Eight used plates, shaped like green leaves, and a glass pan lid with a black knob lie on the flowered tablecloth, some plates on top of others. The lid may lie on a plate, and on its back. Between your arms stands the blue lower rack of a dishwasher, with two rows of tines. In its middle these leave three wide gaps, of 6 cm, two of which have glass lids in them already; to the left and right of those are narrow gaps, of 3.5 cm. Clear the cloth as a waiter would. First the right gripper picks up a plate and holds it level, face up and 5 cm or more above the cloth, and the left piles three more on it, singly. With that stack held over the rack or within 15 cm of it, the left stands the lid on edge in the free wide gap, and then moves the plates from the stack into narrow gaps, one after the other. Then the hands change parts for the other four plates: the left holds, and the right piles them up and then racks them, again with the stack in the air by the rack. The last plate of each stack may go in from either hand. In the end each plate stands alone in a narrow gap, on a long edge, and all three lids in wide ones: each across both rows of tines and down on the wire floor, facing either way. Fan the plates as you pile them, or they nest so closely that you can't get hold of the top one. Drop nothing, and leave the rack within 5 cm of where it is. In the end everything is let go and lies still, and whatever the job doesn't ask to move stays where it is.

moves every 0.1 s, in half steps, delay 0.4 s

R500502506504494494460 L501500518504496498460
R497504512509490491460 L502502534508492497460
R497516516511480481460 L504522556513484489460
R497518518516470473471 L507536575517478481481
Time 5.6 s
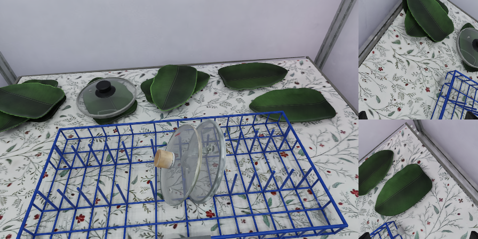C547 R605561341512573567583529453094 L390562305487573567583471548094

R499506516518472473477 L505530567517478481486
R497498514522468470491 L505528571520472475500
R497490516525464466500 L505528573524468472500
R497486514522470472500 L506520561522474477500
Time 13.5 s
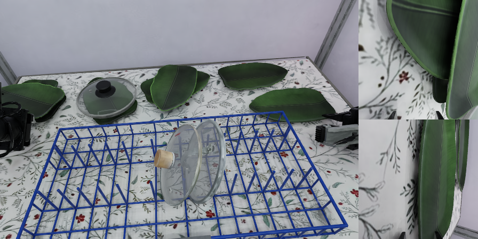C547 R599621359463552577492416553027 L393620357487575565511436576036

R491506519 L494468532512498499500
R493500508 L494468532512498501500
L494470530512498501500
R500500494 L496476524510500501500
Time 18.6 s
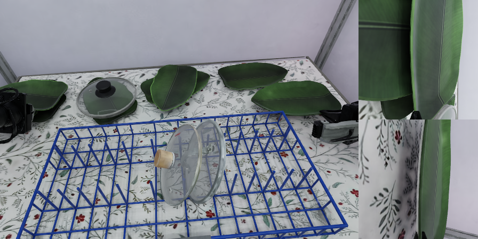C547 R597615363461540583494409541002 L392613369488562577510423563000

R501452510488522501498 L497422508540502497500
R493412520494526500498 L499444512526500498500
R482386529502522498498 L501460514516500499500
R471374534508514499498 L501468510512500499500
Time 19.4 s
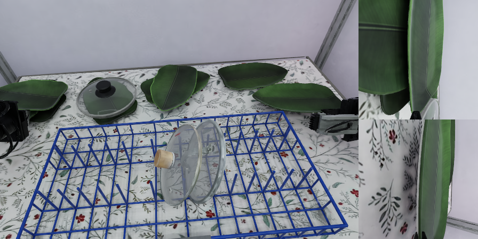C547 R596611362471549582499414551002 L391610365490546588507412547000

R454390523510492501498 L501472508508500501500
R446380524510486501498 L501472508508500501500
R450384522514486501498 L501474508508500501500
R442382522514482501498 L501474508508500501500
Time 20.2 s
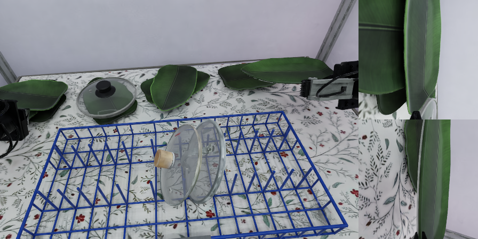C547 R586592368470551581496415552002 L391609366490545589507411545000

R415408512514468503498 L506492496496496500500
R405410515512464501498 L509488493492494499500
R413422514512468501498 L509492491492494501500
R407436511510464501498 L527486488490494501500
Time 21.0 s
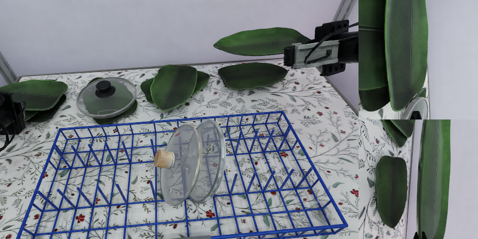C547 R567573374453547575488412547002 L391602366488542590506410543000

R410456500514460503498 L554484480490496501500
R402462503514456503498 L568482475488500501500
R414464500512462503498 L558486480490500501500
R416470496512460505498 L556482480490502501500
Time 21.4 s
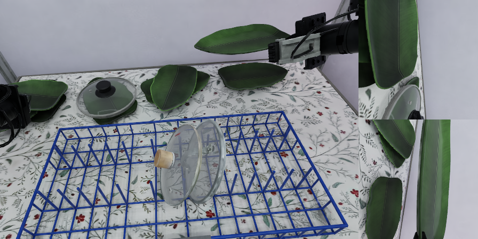C547 R555571376443547568482412545002 L399595365489541591507409542000

R420474494512460505498 L554486480490504503500
R414476498514456505498 L568488477488508503500
R424476495514462505498 L560492480490508503500
R420488492512462505498 L562490480492508503500
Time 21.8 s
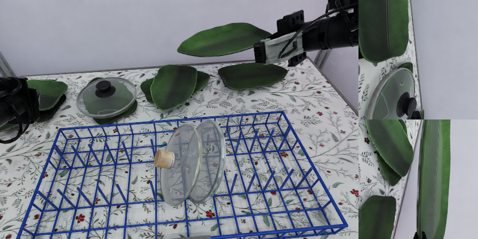C547 R545572377434546560476412540002 L410589363492541591507409541000

R418496492512462505498 L562490478490508503500
R410500498512460505498 L572486477490510503500
R424494495512466505498 L560490480492508503500
R434494491510470505498 L560490480492508503500
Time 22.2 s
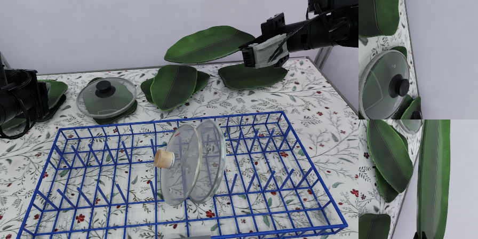C547 R536574379426545550471411536002 L420584361497541591510409541000

R444492492510476507498 L560494480492508503500
R444490498510478507498 L574492479490510505500
R452484497510482507498 L559496482492508503500
R460474493510484507498 L561500482492508505500
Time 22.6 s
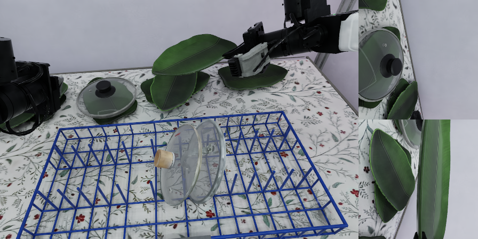C547 R527580380421545541467411532002 L431579359504541591512409540000

R469460492512486507498 L562510480490508505500
R474450494513486509498 L578512480487510507500
R476450494513486509498 L590508478489512507500
R476452494513486509498 L590514480489512507500
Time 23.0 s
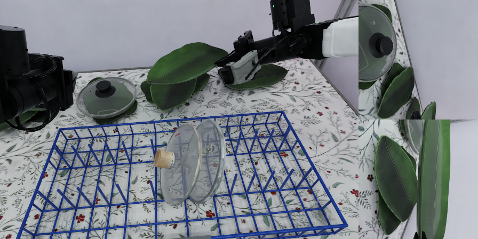C547 R523586380419546537465412532002 L442574357511540591514409538000

R478458494512488507498 L586526482487512509500
R482472493508492505498 L559542488485508511500
R490486493504496502498 L561542488485508511500
R498496496 L567540487487508511500
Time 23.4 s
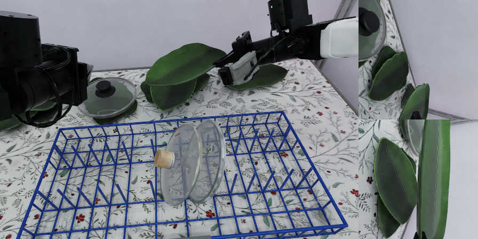C547 R522585380418545536465411530002 L454568355518538591516408536000

R504498500 L583534486487510509500
R506500502 L567538487487508509500
R506500502 L567542489487506509500
R506500502 L565546491489504511500
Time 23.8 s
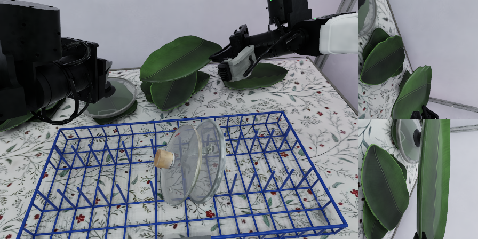C547 R519581379415541534466409525002 L465565353524538589518408534000

R506500502 L575544491489504511500
R506500500 L569548489489504511500
R504500500 L555554490489502511500
L540558495489500511500
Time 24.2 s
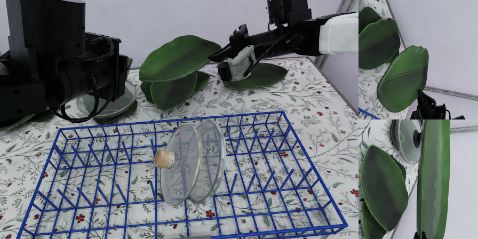C547 R519580379415541533466409524002 L476563351530538588519408533000

L534560498491498511500
L532560496491498511500
L530558496491498511500
L526552498491498509500
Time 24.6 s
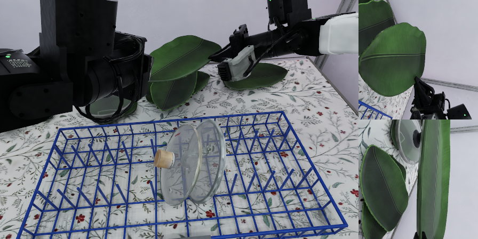C547 R519580379415541533466409524002 L487562349534537586520407532000

L524548500491498509500
L522550498491498509500
L524552496491500511500
R502496500 L520556495491500511500
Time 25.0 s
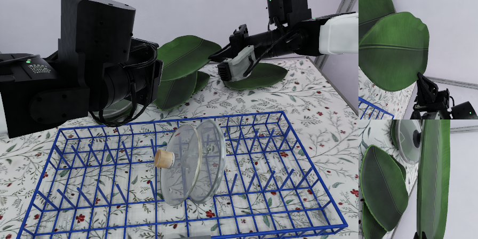C547 R519580379415541533466409524002 L491564349535538586521408532000

R502494500 L516554497491498511500
R500494500 L510552499491498511500
R500492500 L506550500491498511500
R500492500 L506550498491498511500
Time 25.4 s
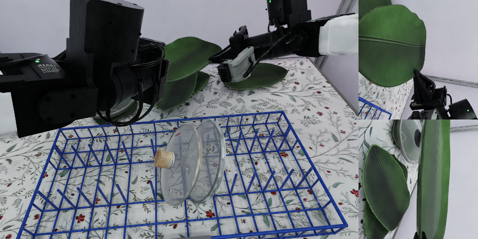C547 R519581379415541534466409525002 L494564349535537586520407532000

R500492500 L506550498491498511500
R500492500 L506546498493498512500
R500494500 L502534496493498510500
L498514498
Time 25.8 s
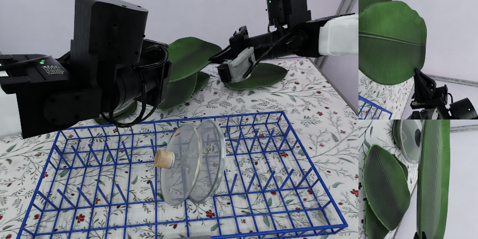C547 R519581379416541534466409525002 L494565349535538586521408532000

L496498500
L498490502
L500492502
L500494502
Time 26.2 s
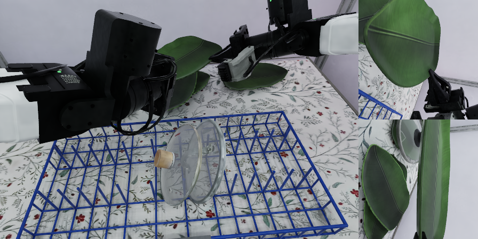C547 R519581379415541534466409525002 L495572348533543584526410536000

L500496500
hold
hold
L482486495502502498536
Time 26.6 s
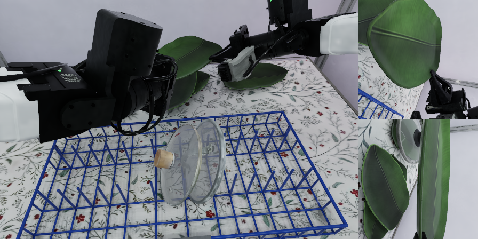C547 R519581379415541534466409525002 L495571348532543584526410536000

L465476487502504498536
L435478483500502500528
L411478478500500502500
L405478485
L403494489500494506500
L407514489495492510500
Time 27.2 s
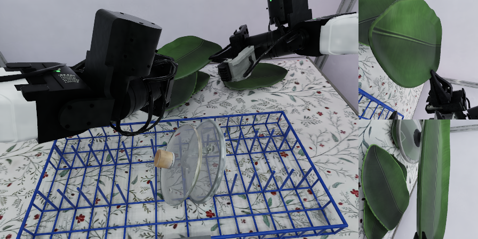C547 R519581379415541534466409525002 L494571347532544584526411537035

L405528487493490514500
L419530488493492514500
L413530490491490513500
L409530489491488513500
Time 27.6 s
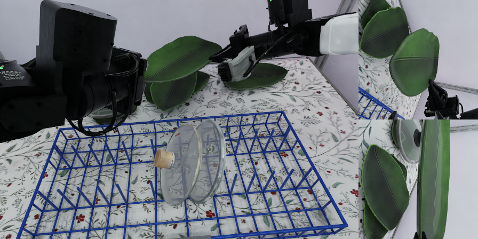C547 R519581379415541534466409525002 L481568345529543585524410538036

L397538489489486515500
L417532490491490513500
L417536490489490511500
L415540490489490511500
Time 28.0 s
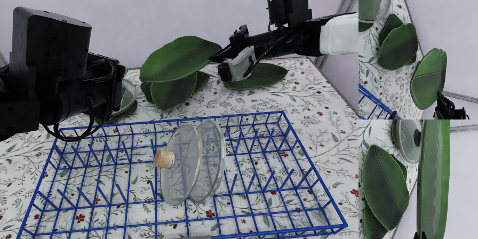C547 R519581379415541534466409525002 L470571345523547585525413542036

L405550487485488511500
L397554489485488511500
L403552489485490509500
L405554487483490507500
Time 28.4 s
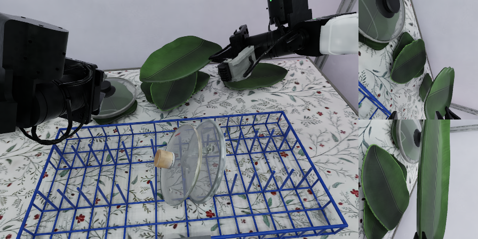C547 R519581379415541534466409525002 L459574345515551585525415547036

L407556489483490507500
L409558489484490505500
L411560490484490505500
L412560492484492503500
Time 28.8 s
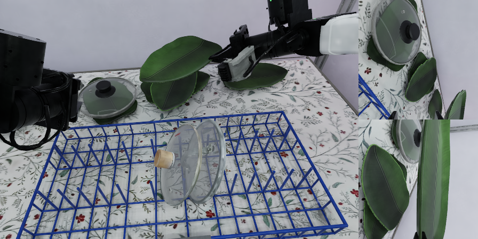C547 R519581379415541534466409525002 L444580345505556583523419554036

L416558496484492503500
L416560498484492501500
L444548494488498501500
L444556496488500501500
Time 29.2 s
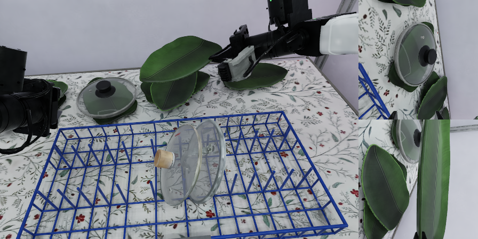C547 R519581379415541534466409525002 L430587346497561579519423561036

L442562500490502501500
L429568505490500501500
L417574504492500501500
L425572505494502502500
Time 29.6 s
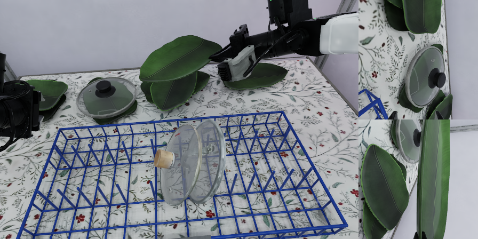C547 R519580379415541534466409525002 L418591347491565576514426565036

L436566501496506502500
L450554502496508502500
L465548508496508502500
L477544512496506500500
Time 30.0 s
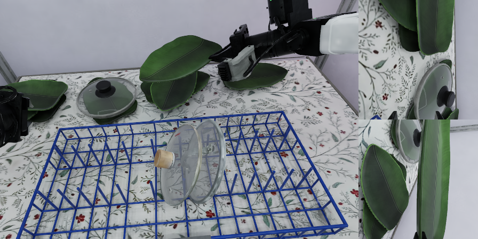C547 R519580379415541534466409525002 L406597348488567573511428568036

L485544513496506500500
L487538513496504500500
L487524513
L487516515
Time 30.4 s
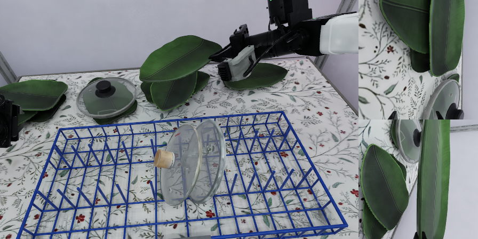C547 R519580379415541534466409525002 L397604350487569572511429570036

L489510519502504500500
L487510519500502500500
L489510519
L491508513
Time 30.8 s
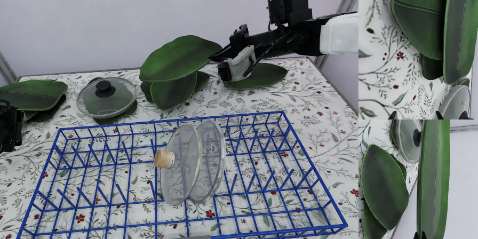C547 R519580379415541534466409525002 L396609350487571569511432572036

L493508508
L494506506
L496504506
L496502504
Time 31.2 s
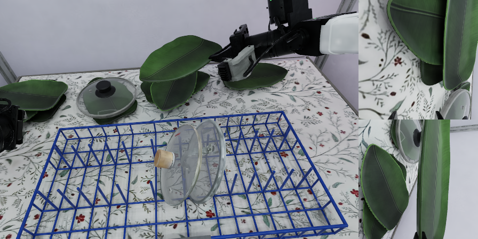C547 R519580379415541534466409525002 L395610352486571569510432572036

hold
hold
hold
hold
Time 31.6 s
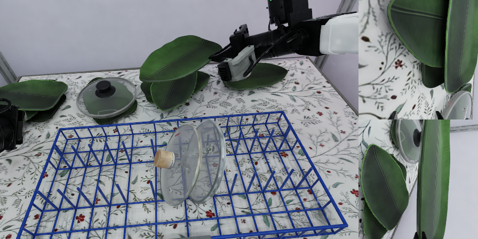C547 R519580379415541534466409525002 L394611353486571569510432573036

hold
hold
L501498516504494500500
L502496532510488501500
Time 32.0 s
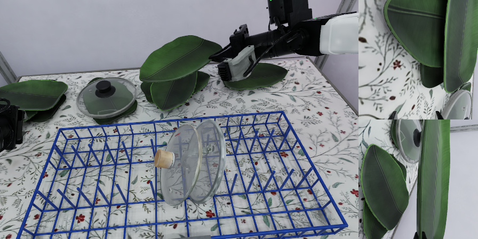C547 R519580379415541534466409525002 L394611353487571569511432572036

L507496547514480499500
L506498553518472499500
L513500549518472497500
L515500547518474497500
L507504545516476499500
L505506544514478499500
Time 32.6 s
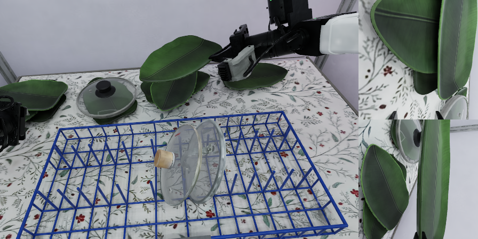C547 R519580379415541534466409525002 L394612357484569571509429570036

L501512544510486499500
L497516542506492498500
L498510528502494498500
L497504514502494498500
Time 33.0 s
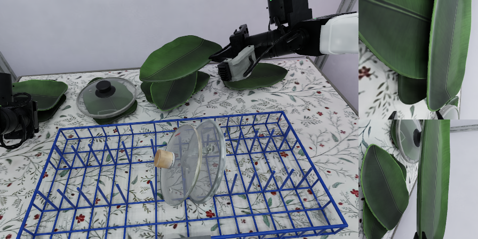C547 R519580379415541534466409525002 L395614366477563574501424565036

L500498504
hold
L500500500
L500500502
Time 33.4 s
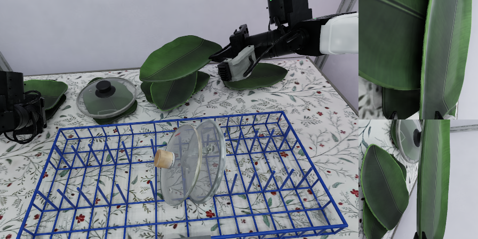C547 R519580379415541534466409525002 L395616371476562575500423564036

hold
L496502502
L494510506
L493514514
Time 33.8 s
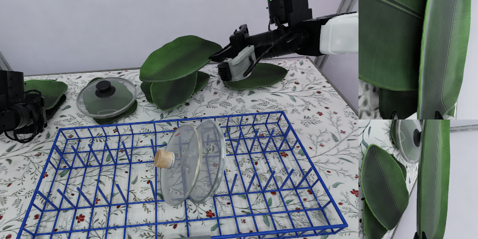C547 R519580379415541534466409525002 L396616371476562575500423564036

L492518522
L490518523
L489510515498500502491
L489502507498500502491
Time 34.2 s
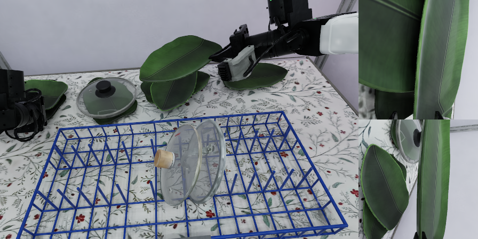C547 R519580379415541534466409525002 L395615372475561575498422563036

L492500499498502502467
L496502498496502502473
L496504496496502502486
L499526482486504501495
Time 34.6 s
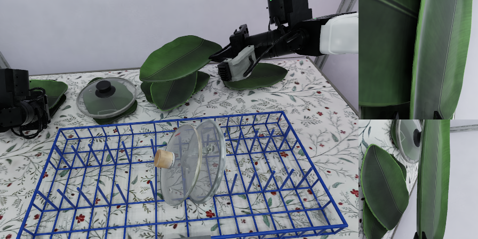C547 R519580379415541534466409525002 L395617376475561575498422563030

L500534474484504501500
L500534476484504501500
L500532476484504501496
L500532476484504501496
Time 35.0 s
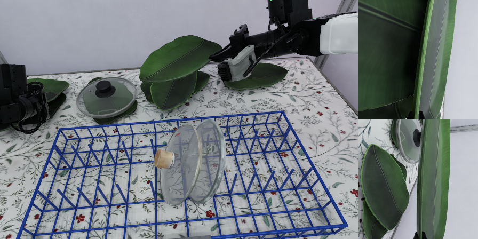C547 R519580379415541534466409525002 L394613379474556578497418558005

L499508480498502502496
L499484484510502503496
L499468484522500504496
L501452492534500504496
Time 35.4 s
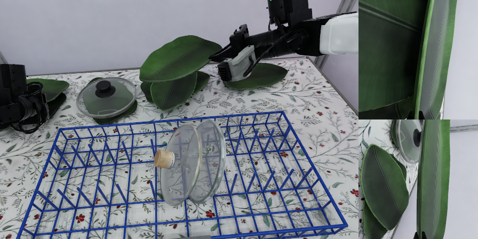C547 R519580379415541534466409525002 L394613379474557578497418558005

L500448496540500503496
L500440498544498503496
L501442508536498503497
L503444516528498502497
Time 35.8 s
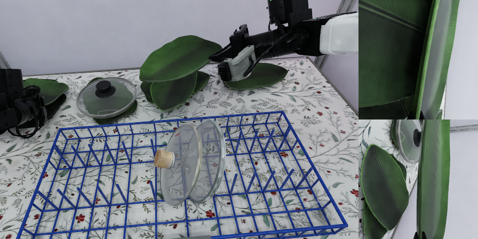C547 R519580379415541534466409525002 L394614375475554580498417556005

L502448522522498502497
L502454522520498501497
L502456522520498501497
L502456522520500501497
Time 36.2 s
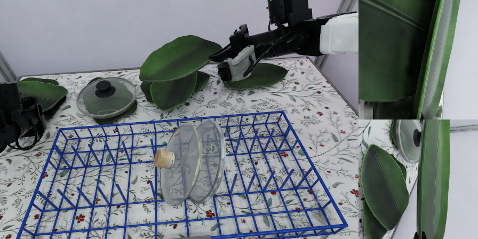C547 R519580379415541534466409525002 L393615372475549583499414551004

L502456522520500501497
L504454522520500501497
L504456522520498501497
L504456522520498501497
L502456522520498501497
L498456522520498501497
L498456522518498499497
L499460520518498499497
L499462520516498499497
L499462518516498499497
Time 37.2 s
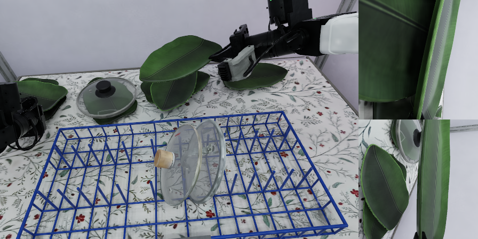C547 R519580379415541534466409525002 L393615372475548584500413550004

L501466518514498499497
L501470516512498499497
L501478512510498499497
L501484508506500498497
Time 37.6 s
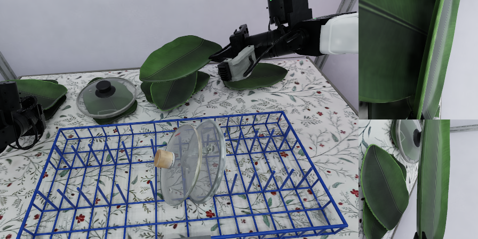C547 R519580379415541534466409525002 L393614373475547584500413549004

L502494504
L504500500
hold
L502502498
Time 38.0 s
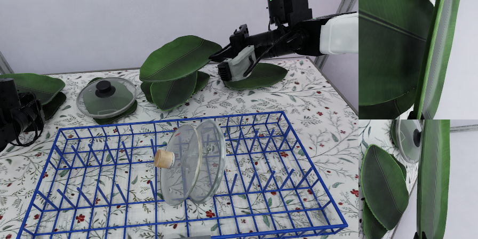C547 R519580379415541534466409525002 L393611375474542587500410544004

L502502498
L502502498
L502504498
L502504498
L502502498
L502502498
hold
L509496493496498500497
L515486485492496499497
L541458481494496502497
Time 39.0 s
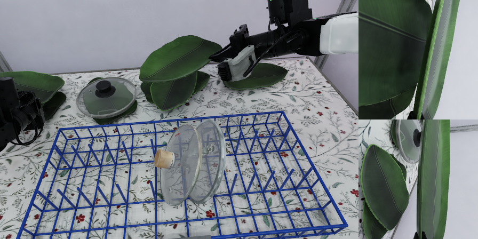C547 R519580379415541534466409525002 L393610375474542587499410543004

L564424479498494502497
L590392476504500502497
L604382475506504502497
L592402473504508502497
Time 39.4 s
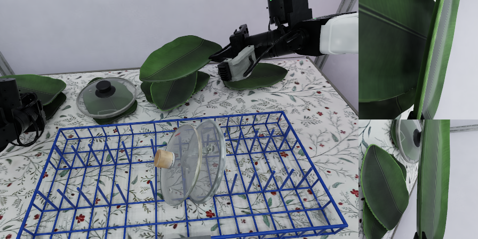C547 R519580379415541534466409525002 L394612374474545585499412547004

L576430469500508502497
L562454470496510504497
L536472475496504504497
L542466477498508504497
